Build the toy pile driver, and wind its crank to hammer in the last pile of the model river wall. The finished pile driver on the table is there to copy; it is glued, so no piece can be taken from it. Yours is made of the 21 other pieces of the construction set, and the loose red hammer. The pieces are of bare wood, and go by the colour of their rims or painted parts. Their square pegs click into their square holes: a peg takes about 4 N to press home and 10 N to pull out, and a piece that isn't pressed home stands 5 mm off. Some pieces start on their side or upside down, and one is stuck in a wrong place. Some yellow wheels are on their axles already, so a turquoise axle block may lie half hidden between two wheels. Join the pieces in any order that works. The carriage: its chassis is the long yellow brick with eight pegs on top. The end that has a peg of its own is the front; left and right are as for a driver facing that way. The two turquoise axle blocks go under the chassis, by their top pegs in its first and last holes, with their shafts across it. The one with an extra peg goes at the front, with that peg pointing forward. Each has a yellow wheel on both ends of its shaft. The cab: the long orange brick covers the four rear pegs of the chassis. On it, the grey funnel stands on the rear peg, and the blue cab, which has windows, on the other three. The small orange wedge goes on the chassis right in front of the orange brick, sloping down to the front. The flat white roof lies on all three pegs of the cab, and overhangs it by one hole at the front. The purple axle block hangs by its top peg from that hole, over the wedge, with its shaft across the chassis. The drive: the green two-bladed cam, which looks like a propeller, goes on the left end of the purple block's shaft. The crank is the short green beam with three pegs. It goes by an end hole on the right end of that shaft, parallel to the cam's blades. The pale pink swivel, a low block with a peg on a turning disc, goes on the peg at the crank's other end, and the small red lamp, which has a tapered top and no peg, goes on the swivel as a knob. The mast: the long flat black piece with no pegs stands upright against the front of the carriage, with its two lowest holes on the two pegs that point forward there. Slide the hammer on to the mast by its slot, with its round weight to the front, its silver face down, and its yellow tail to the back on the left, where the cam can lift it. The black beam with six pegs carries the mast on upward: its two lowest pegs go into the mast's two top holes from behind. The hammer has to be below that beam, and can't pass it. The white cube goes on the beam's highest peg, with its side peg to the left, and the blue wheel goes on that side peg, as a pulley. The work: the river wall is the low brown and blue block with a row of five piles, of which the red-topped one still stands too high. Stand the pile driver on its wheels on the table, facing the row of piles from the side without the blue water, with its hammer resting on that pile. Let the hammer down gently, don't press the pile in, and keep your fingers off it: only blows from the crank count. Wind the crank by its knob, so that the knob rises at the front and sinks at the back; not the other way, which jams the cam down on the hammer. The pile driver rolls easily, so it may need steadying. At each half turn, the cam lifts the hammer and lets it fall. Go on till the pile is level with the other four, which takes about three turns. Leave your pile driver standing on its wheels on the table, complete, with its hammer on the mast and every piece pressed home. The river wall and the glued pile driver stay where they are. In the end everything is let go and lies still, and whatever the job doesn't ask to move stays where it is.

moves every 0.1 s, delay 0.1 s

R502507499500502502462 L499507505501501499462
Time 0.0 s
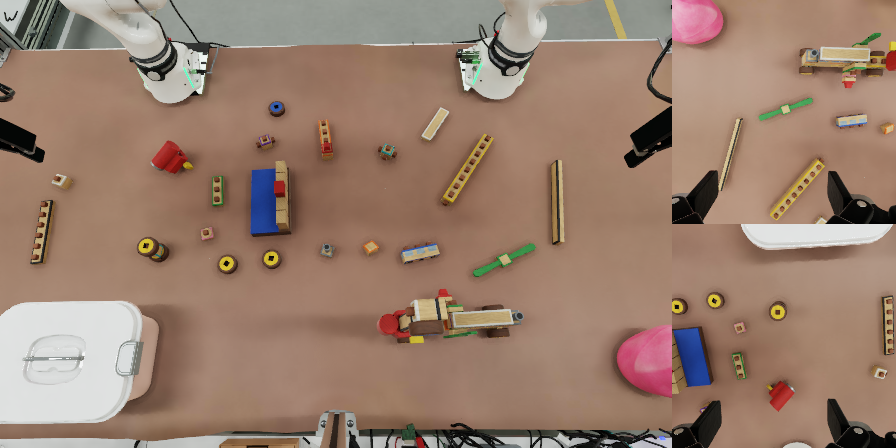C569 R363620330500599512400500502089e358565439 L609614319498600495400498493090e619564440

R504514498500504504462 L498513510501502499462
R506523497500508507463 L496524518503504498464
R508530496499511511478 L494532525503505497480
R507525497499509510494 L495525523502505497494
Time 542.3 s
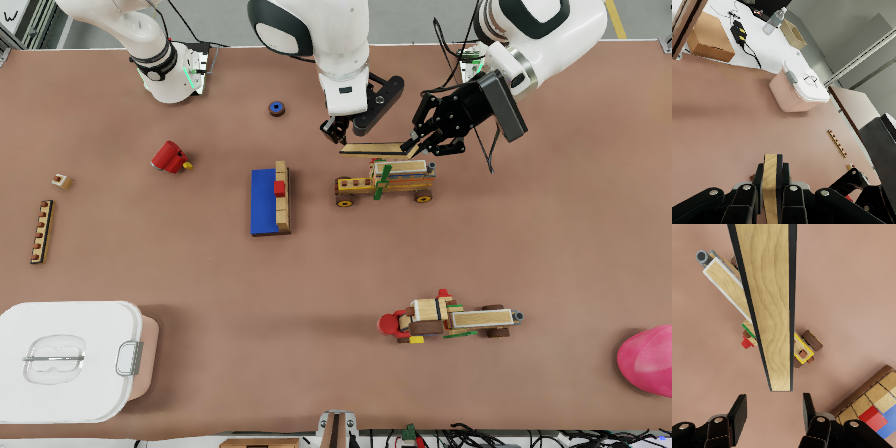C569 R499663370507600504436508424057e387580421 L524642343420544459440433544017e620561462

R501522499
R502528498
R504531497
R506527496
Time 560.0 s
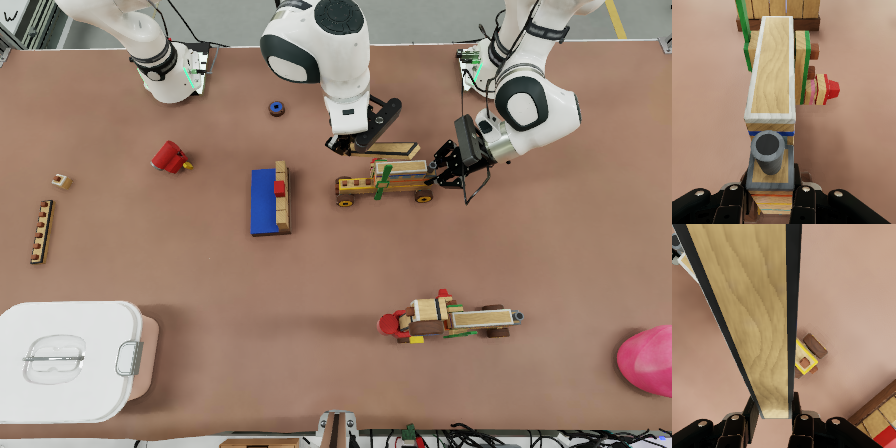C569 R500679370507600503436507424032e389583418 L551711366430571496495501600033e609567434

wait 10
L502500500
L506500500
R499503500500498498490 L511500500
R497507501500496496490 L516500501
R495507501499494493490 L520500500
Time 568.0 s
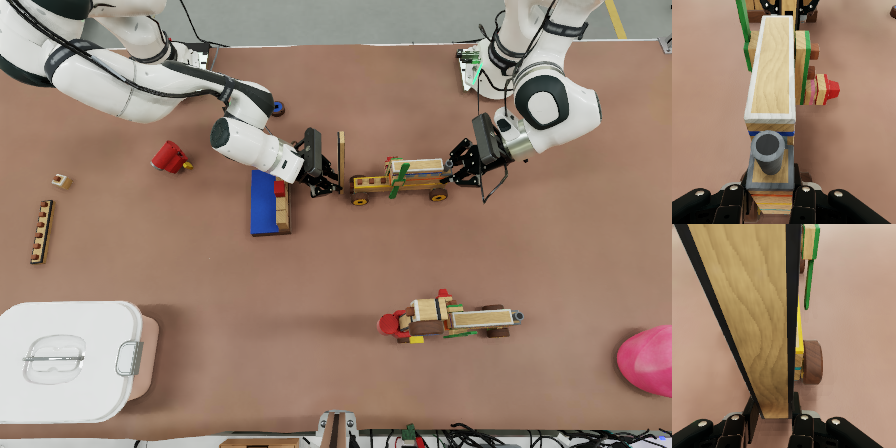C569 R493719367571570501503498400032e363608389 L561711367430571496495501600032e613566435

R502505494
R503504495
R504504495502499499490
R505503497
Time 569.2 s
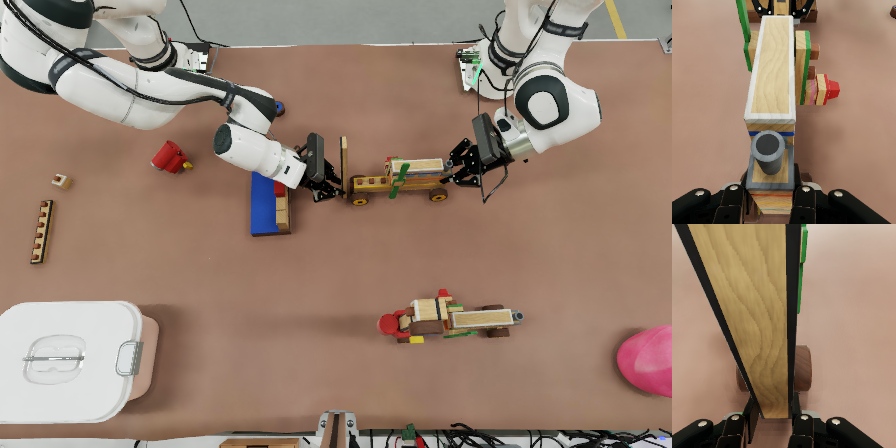C569 R495720364572569501503498400032e364611388 L561711367430571496495501600032e613566435

R505504501
R504504501
R505504501
R505503501
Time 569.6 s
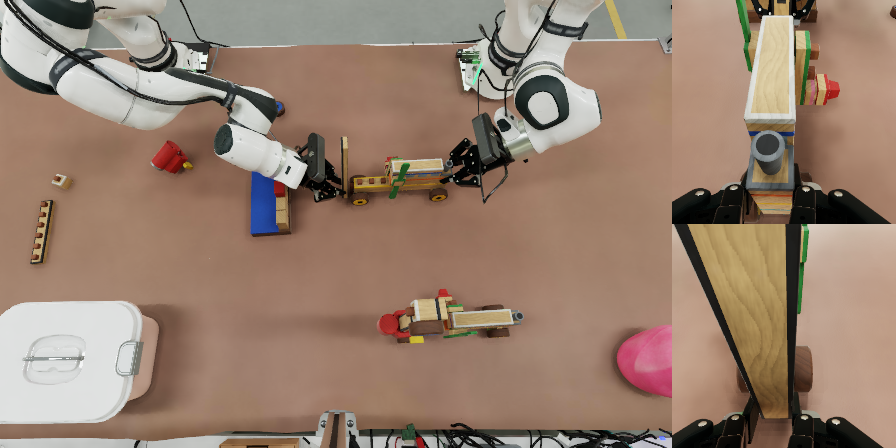C569 R495720364572569501503498400032e364611388 L561711367430571496495501600032e613566435

R504501501
R503500501
R503500501
R502500501
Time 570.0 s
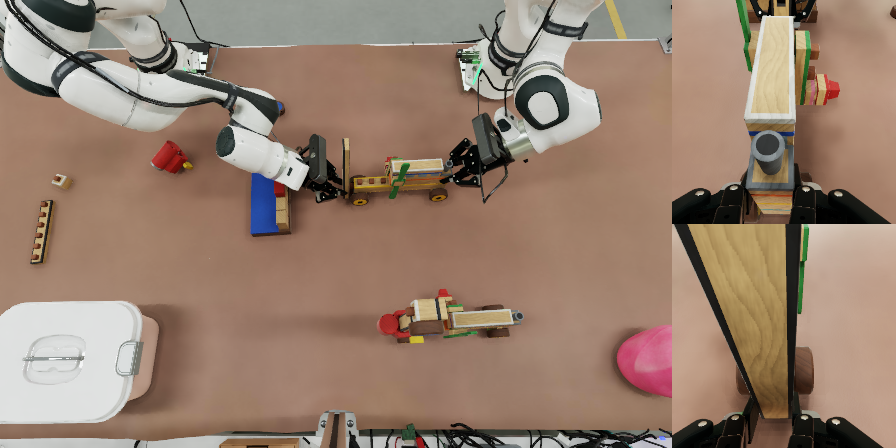C569 R496721365572569502504499400032e364612388 L561711367430571496495501600032e613566435

hold
R502500500
hold
R502500500
R503500500
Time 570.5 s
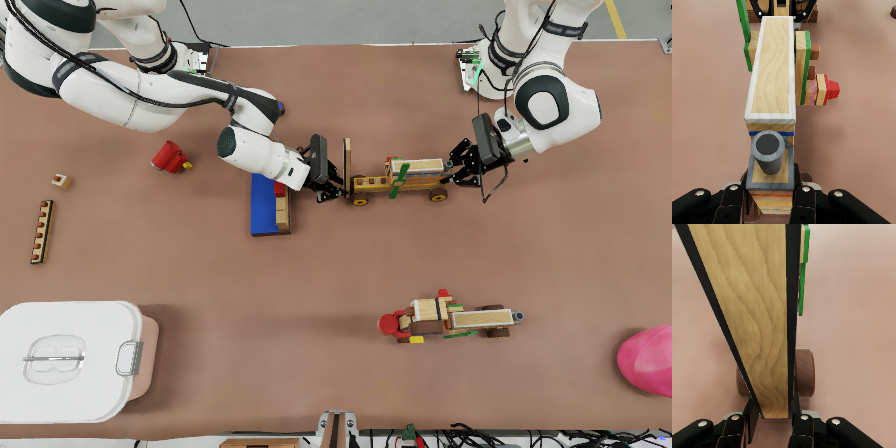C569 R497721365572569502504499400032e364613387 L561711367430571496495501600032e613566435

R503500501
R503500500
R503501500
R503501500
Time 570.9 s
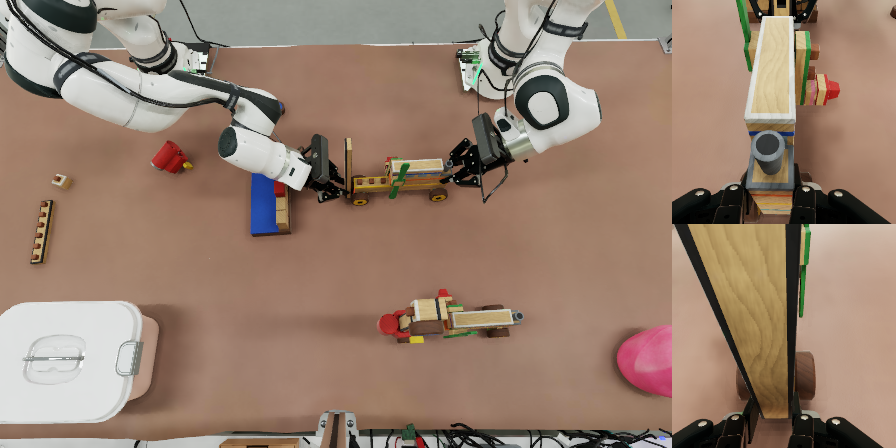C569 R498721365572569503504499400032e365613387 L561711367430571496495501600032e613566435

R502501500
hold
hold
hold
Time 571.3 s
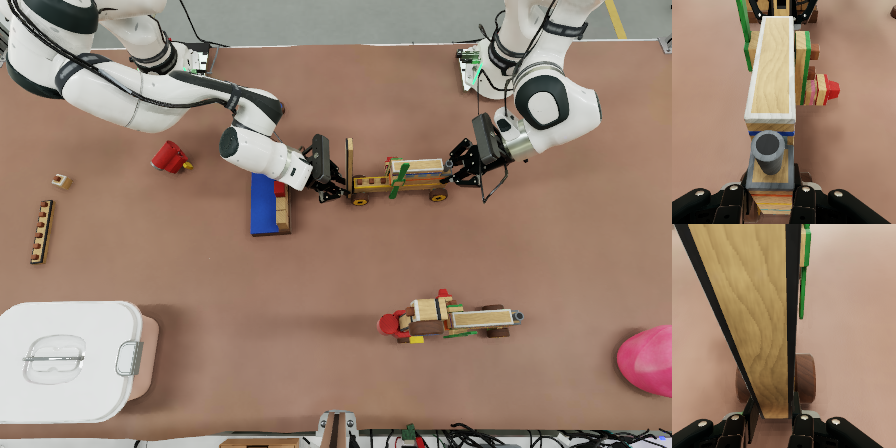C569 R499721365572569503504499400032e365613387 L561711367430571496495501600032e613566435

hold
R504499503500500499490 L497499501500501501490
R509497506 L493498501
R513495508500499498490 L490497501500502501490
R518493510500498497490 L486496502
R522491513500498496490 L483496502500503501490
R526489515500497496490 L480495503500503502490
R525489515500498496490 L480495503500503502490
R524489514500498496490 L480495503501503502490
R517491509500499497490 L484496502501502501490
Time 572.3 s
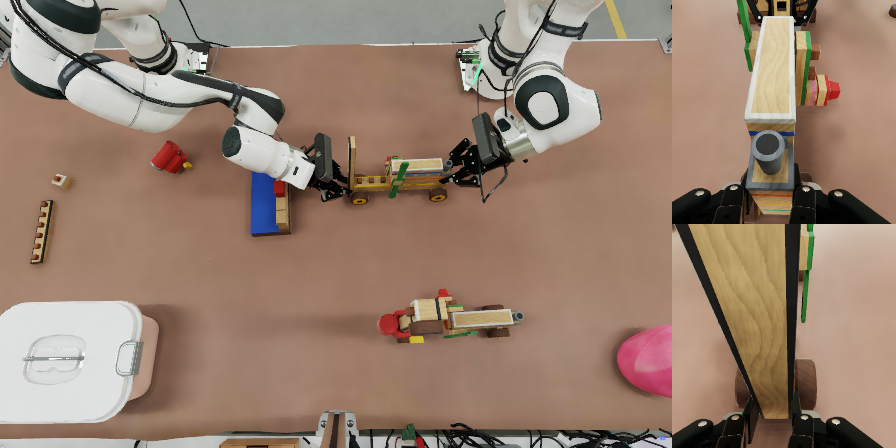C569 R500721366572569503505499400032e366613387 L561711367430571496496502600032e613566435

R513493507 L487497502
R510495505500500498490 L490497501501501501490
R508496503 L492498501
R505497502500501499490 L494498501
R503498501 L496499501501500501490
R500499499 L498499500
R498500498500502500490 L500500500501499500490
R498500497 L501500500
R498500497
R498500498
R498500498
R498500498
R498500498
R497500498
R497500499
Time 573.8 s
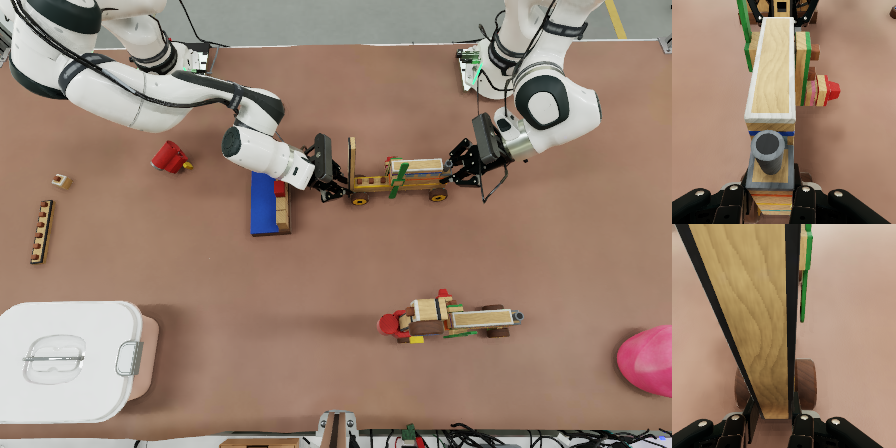C569 R500721365573569503504499400032e366613387 L561711367429571496495502600032e613566435

R497500499
R497500499
R497500499
R497500499
R497500499
R497500499
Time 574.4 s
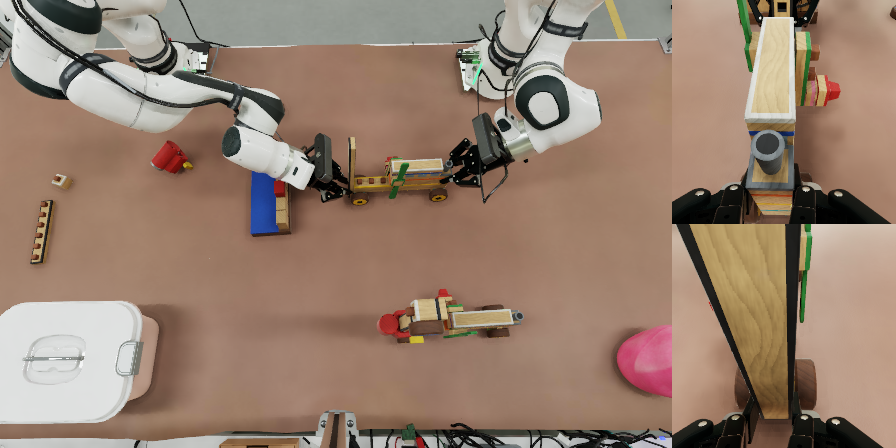C569 R500721365573569502504499400032e366613387 L561711367429571496495502600032e613566435

R498499500 L501499501
R500497500 L500497501
R499496500 L500496501
R499495499 L499495500
R496494497500499501490 L497495499
R494494496 L495495498
R492494494500498501490 L492495497501499500490
R490495494500497501490 L491496498
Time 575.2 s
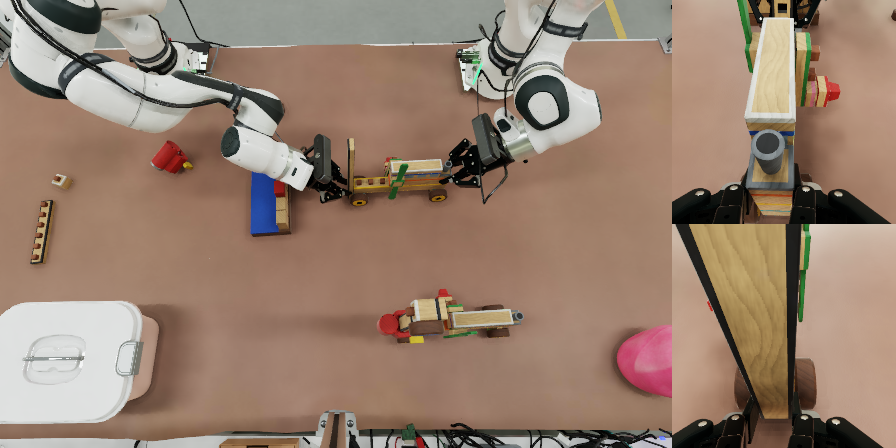C569 R499721364573569501503499400032e366613387 L560710366429570495494501600032e613566435

R491495496500497501490 L492497499
R492495496500496500490 L493499499
R491495495500496500490 L493501499499499499490
R493495497500496500490 L494502500
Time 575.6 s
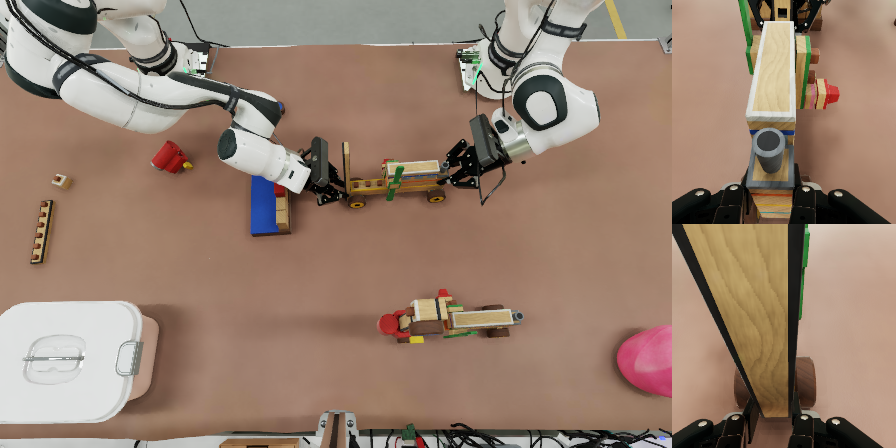C569 R497720362572569502503500400032e364613387 L558709365429570495493500600032e613566435

R494497497500496500490 L495504501
R495499499500496499490 L496506501
R496501499500496499490 L498508501
R497502500500496499490 L498509501
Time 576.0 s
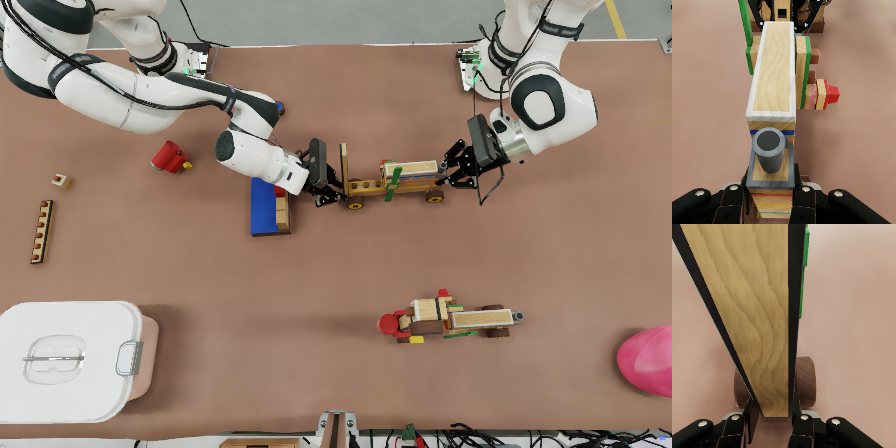C569 R496720362572570502503500400032e363613387 L557709365429570495493500600032e612566435

R497501500500496499490 L499509501
R498501500500497499490 L499508501
R498500499499497499490 L500508500
R498500499499497499490 L500507500
R498500499499497499490 L500507500
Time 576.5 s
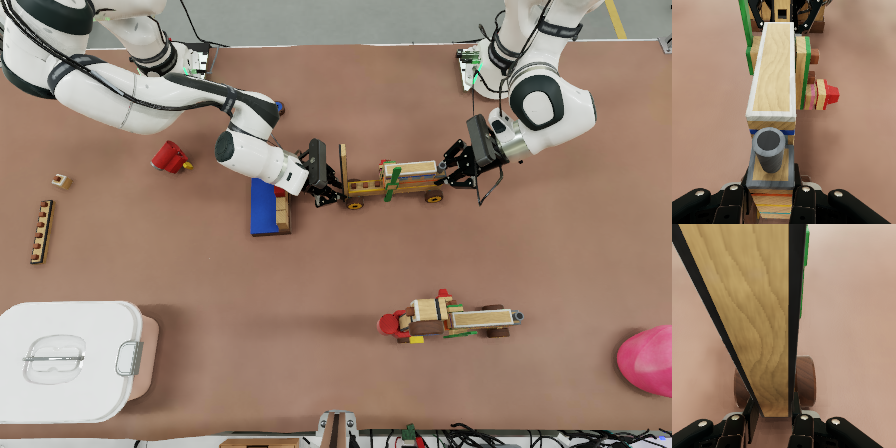C569 R496721362571570502504500400032e363613387 L557709365429570495492500600032e612566435

R499499500500497499490 L500507500
R500499500 L501506500
L503505500
R502500500 L504504500
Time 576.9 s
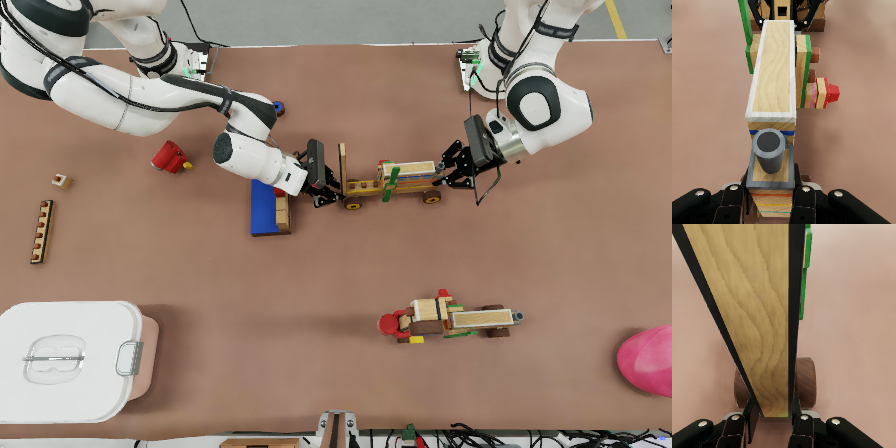C569 R495721361572570504506499400032e361614387 L556710365429570494492500600032e611566434

R503500500 L504502500
R503500500 L503500500
L502499500
hold
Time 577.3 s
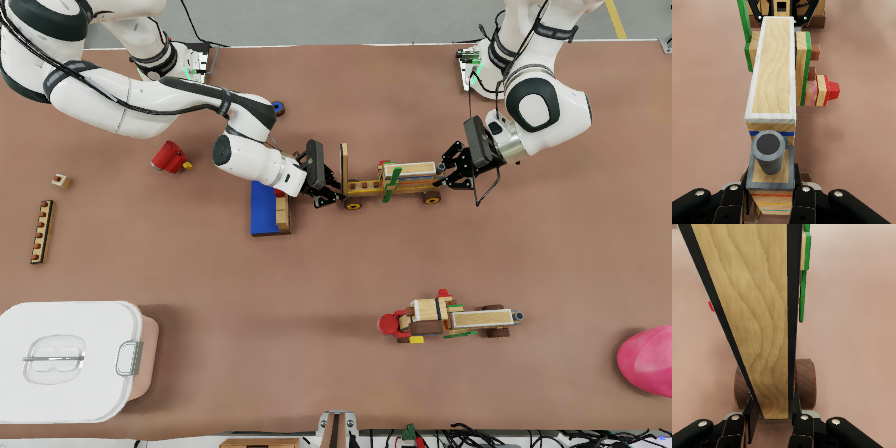C569 R495721361572569504506499400032e360615386 L556711365429571494492501600032e611566434

hold
hold
hold
hold
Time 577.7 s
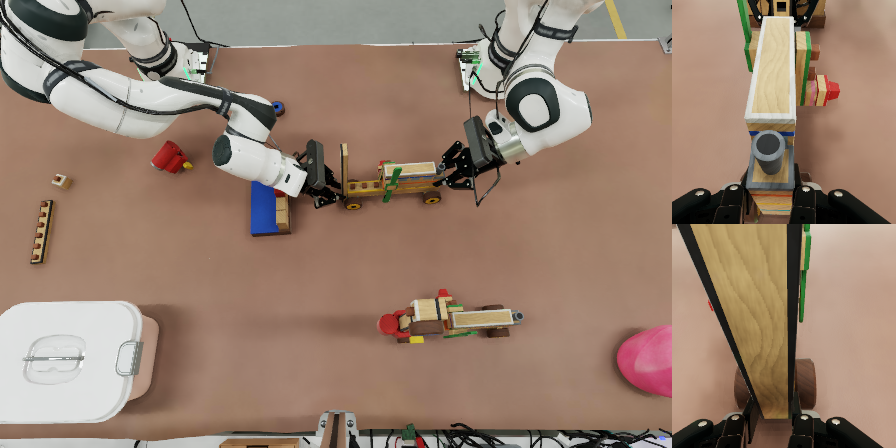C569 R495721361572569504507499400032e360615386 L556711365429571494492501600032e611566434

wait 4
R500500500
hold
R500500500500500500532
R500500500500500500532
R500500500500500500532
R500500500500500500526
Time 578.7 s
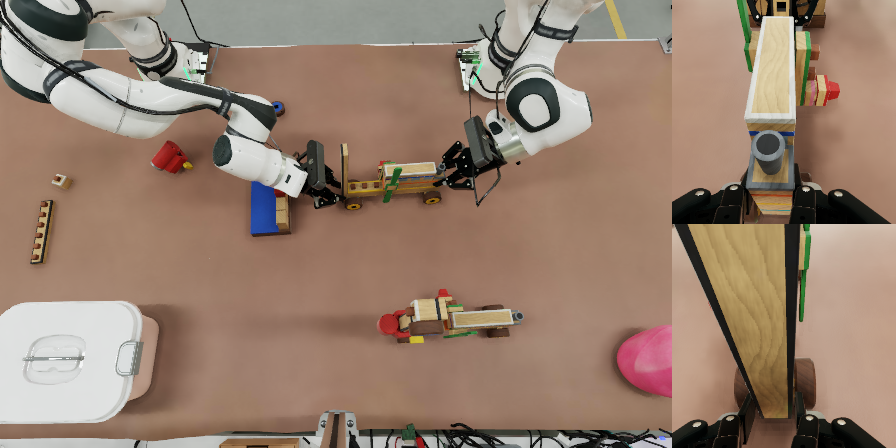C569 R495721361572569504507499400044e360615386 L557711365429571494493501600032e611566434

R500500501500500500513
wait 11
R495497500
R492493500
R487489500
R483485500
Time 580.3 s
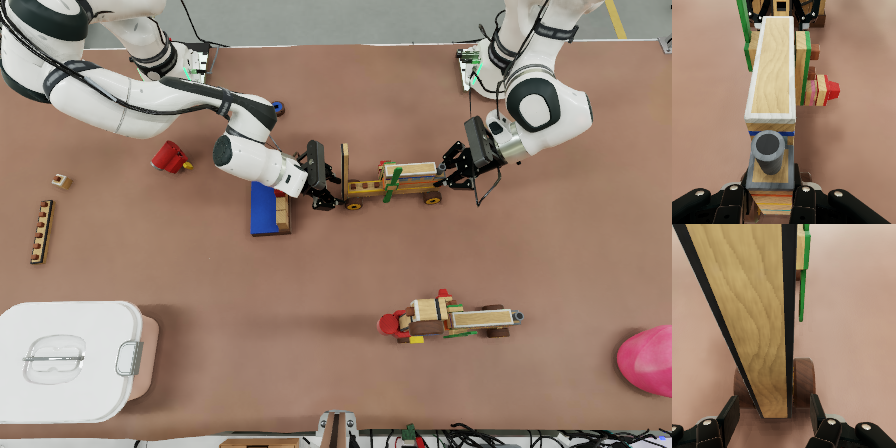C569 R495721361572569504507499400064e360615386 L557711365429571494493501600032e611566434

R480482500501501501500
R477481500501501502500
R475481499503504506500
R474481499505506510500
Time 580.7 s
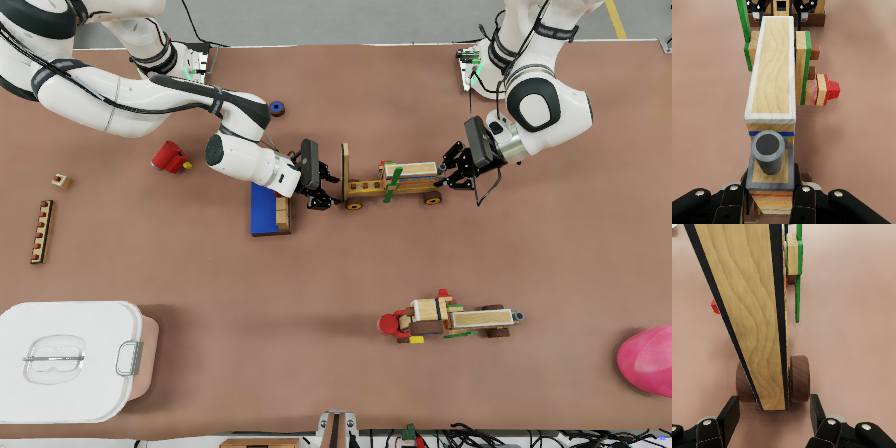C569 R492717360573568504505501400064e356613387 L557711365430571494493501600032e611566434

R469478496509510514500
R465475493511514518500
R458472490511517520500
R453471488511519521500
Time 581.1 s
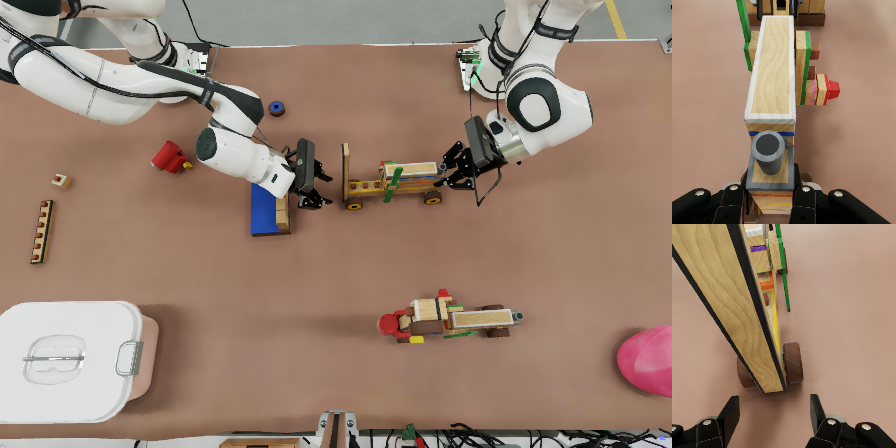C569 R486713358566575505497510401064e354605391 L557711365430571494493501600032e611566434

R449471489511520521500
R447472490511521520500
R445473491510522519500
R445474492509522518500
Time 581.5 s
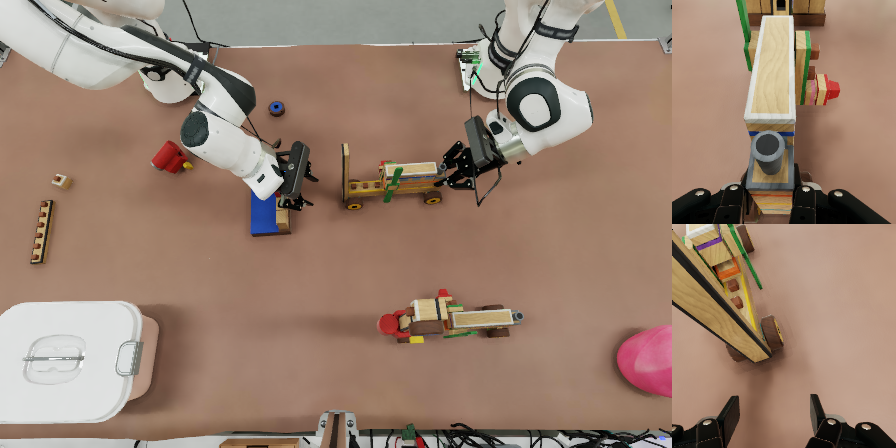C569 R474705354552585504477518405064e354590401 L557711365430571494493501600032e611566434

R459480496506516513500
R459480498506517513500
R458480499507519513500
R466483500505516511500
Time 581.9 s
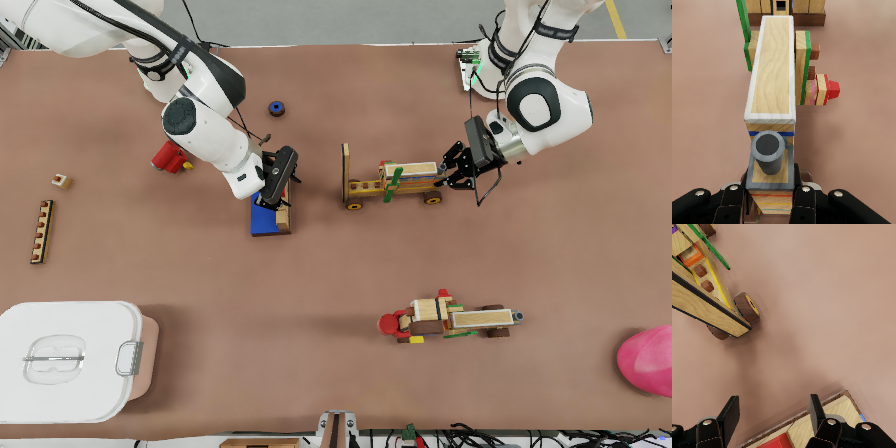C569 R462701351540591503459521411064e355581410 L557711365430571494493501600032e611566434

R462480499505517511500
R459478500505519512500
R466482502504516510500
R462480502503518511500
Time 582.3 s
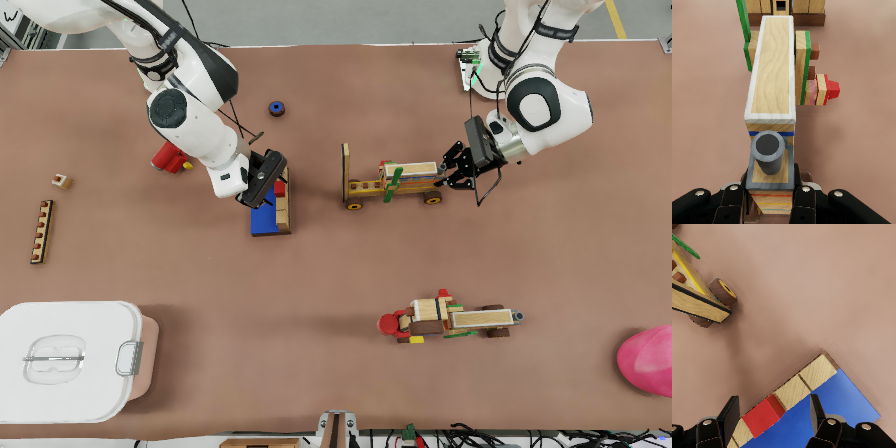C569 R451696350530595503442520421064e356574419 L557711365430571494493501600032e611566434

R458480504504520512500
R466483505503516510500
R461481505502518510500
R459481507502520510500
